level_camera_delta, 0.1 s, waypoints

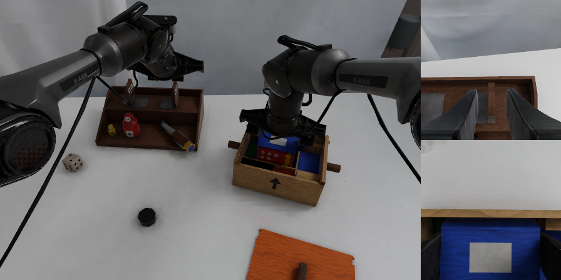R 144 422 462, 12 94 33, 94 0 -33, 81. L -93 334 595, 7 70 71, 100 0 -10, 27. Camera 485, -1 67 74, 100 1 0

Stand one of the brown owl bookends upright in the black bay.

R500500500500500500459 L496513506499499499501
